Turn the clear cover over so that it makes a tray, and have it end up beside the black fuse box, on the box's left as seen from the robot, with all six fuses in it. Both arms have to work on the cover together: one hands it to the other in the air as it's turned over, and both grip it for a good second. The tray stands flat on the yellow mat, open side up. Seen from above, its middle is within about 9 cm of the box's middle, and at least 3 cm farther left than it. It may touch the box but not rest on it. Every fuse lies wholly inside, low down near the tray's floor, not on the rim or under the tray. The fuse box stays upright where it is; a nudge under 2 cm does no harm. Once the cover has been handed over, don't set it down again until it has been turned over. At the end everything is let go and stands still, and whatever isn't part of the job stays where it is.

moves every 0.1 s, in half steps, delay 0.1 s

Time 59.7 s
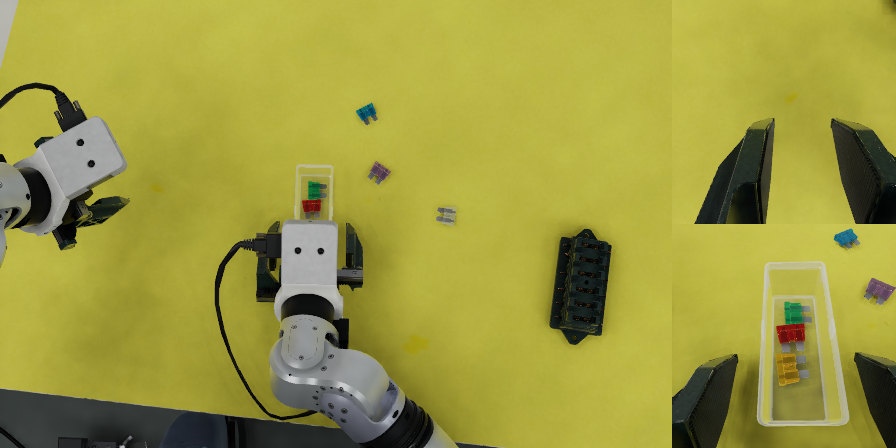C578 R499744301503555584600499497057e529729236 L454726308548582532547507412031e421686251

R500500500500500500460
R500500500500500500464
R500500500500500500464
R500500500500500500464
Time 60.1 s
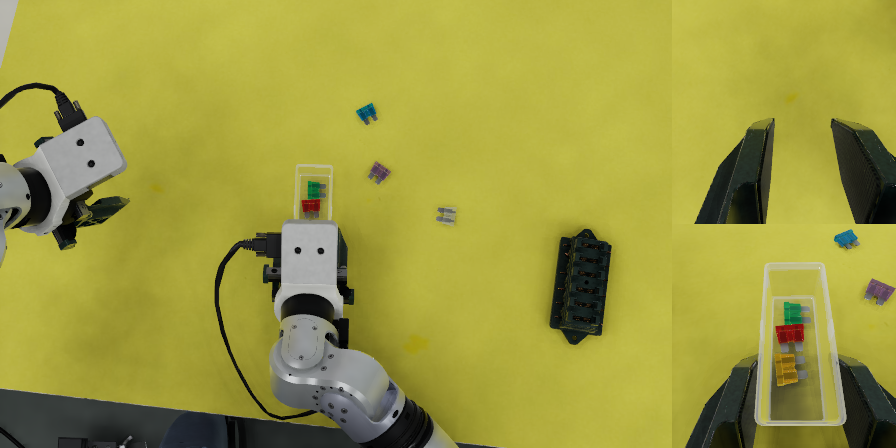C578 R499744301503555584600499497037e529729236 L454726308548582532547507412031e421686251

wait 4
R506484497
R512466495
R529458489500502502490
R541460484
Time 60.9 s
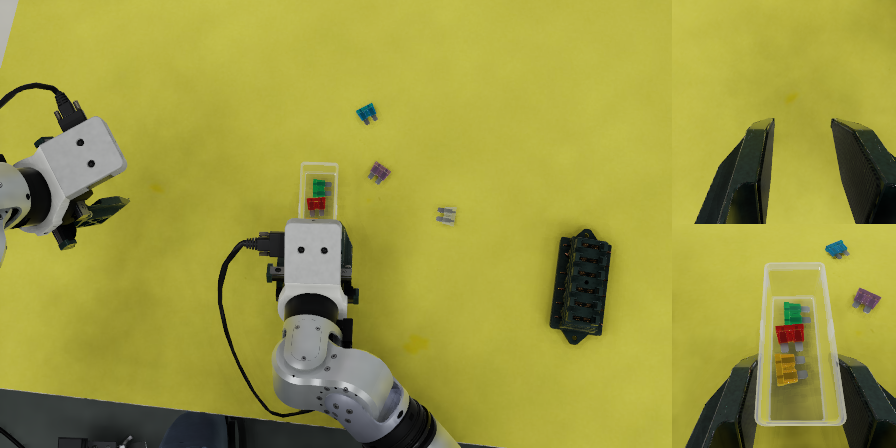C578 R501741300504554584600498497037e529729236 L454726308548582532547507412031e421686251

R560476477498504502490
R570490472498506502490e525512462
R556498477498506502490e517510462
R558498479500506502490
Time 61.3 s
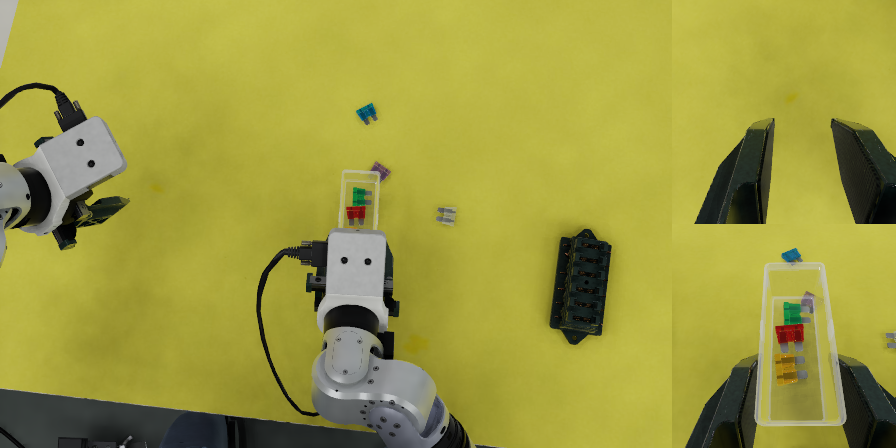C578 R511737297507554584600498494037e533730233 L454726308548582532547507412031e421686251

R568500478500506502490
R560502477
R554498477500504504490
R562500474500504504490
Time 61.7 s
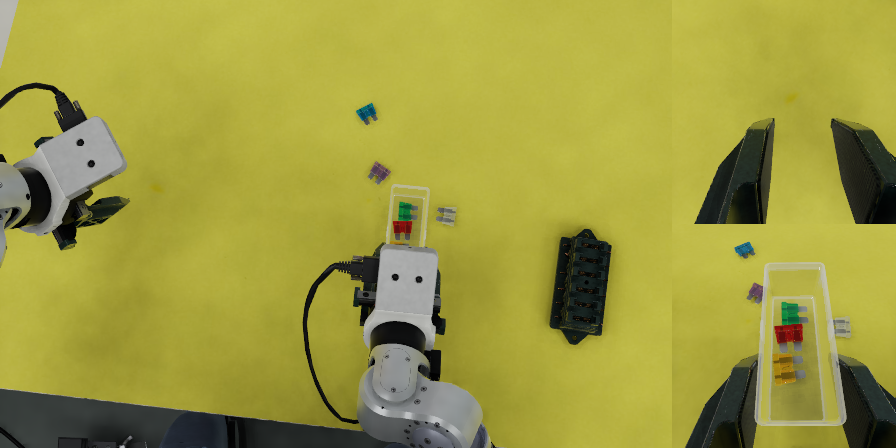C578 R523737293509554584599498490037e540731226 L454726308548582532547507412031e421686251

R560502477
R558502479500504504490
R554502479500506504490
R558504479500506502490
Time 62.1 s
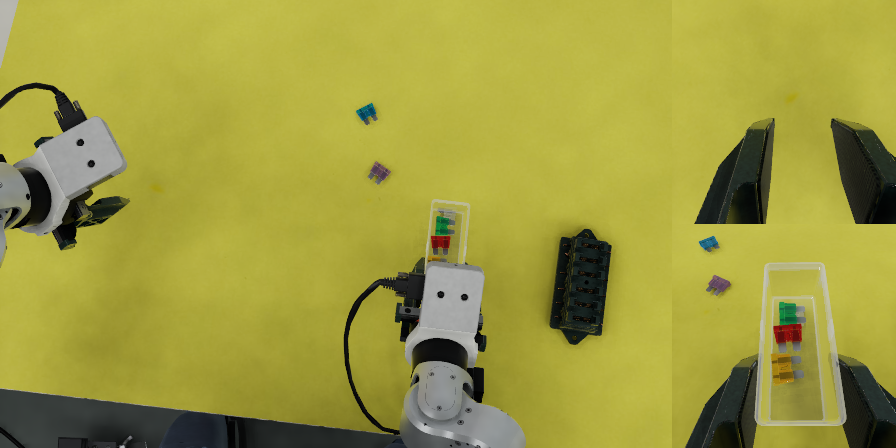C578 R533738289512554583599498487037e545730221 L454726308548582532547507412031e421686251

R535500487
R529502489
R527506490500504504490
R533508489
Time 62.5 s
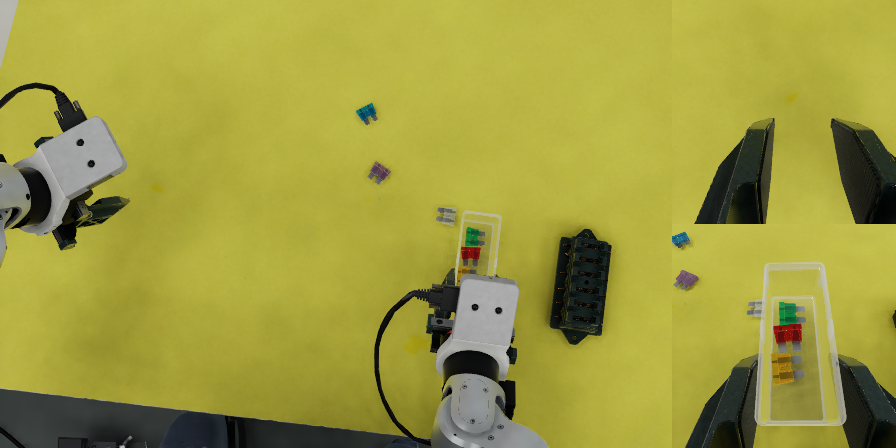C578 R539739287512554583599499486037e550727215 L454726308548582532547507412031e421686251

R529504491e526482478
R529504491e526480480
R523506492
R517508490
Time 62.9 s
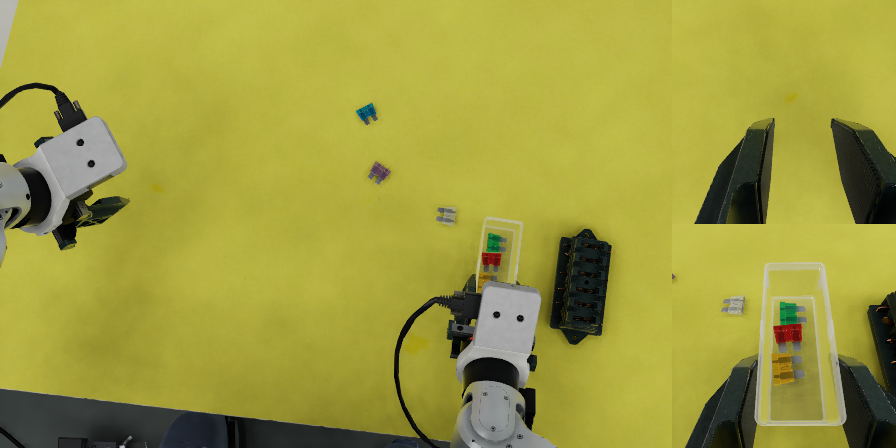C578 R543739285513554583599499485037e554725212 L454726308548582532547507412031e421686251

R521506492
R523506492
R518504494
R516502497
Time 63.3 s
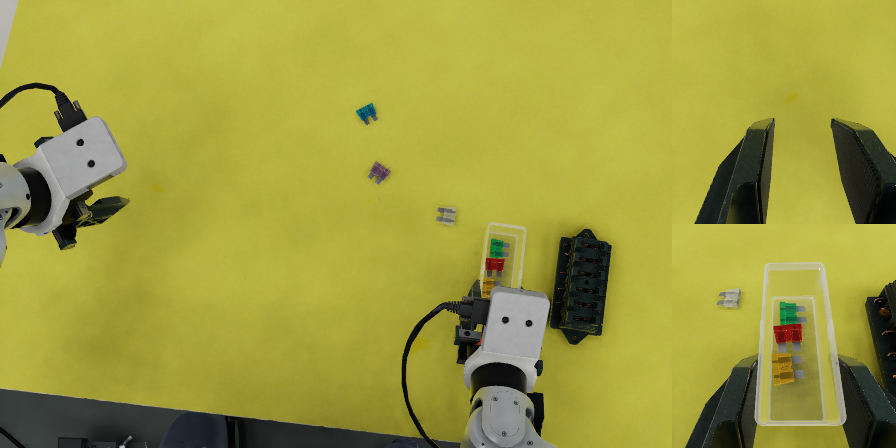C578 R545740284512554583599501486037e555724209 L454726308548582532547507412031e421686251

R512502497
R512502497
R512502497
R512502497
R508502497
